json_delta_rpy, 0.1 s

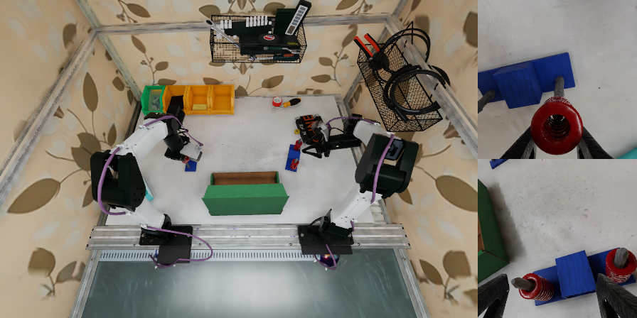R 340 -265 122, 21 80 -57, 85 -44 -30, 61. L 305 257 115, 5 0 -100, -96 27 -4, 28. Camera -114 -4 840, 49 3 -87, 0 -100 -4

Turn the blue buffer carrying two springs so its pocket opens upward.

{"right": {"position": {"x": 1.5, "y": -0.7, "z": -13.7}, "rotation": {"roll": -0.3, "pitch": -1.9, "yaw": 1.1}}, "left": {"grip": 0.00}}
